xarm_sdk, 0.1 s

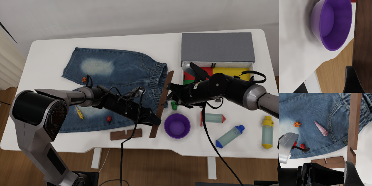R 285 -10 183, 18 56 -81, -21 -78 -58, 29. L 222 62 121, -20 -76 -62, -13 -61 78, 35. Camera 1 1 856, 41 15 -90, 5 -99 -14
right.set_servo_cartesian([284.9, -9.5, 182.7, -144.3, -1.0, -16.0])
right.set_gripper_position(250)
left.set_servo_cartesian([221.9, 62.3, 120.8, 128.5, 1.0, -13.8])
left.set_gripper_position(301)

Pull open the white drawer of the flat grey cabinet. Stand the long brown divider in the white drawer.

right.set_servo_cartesian([285.1, -9.6, 182.6, -144.2, -1.1, -16.0])
right.set_gripper_position(241)
left.set_servo_cartesian([216.2, 51.3, 140.2, 125.4, -1.5, -16.3])
left.set_gripper_position(0)
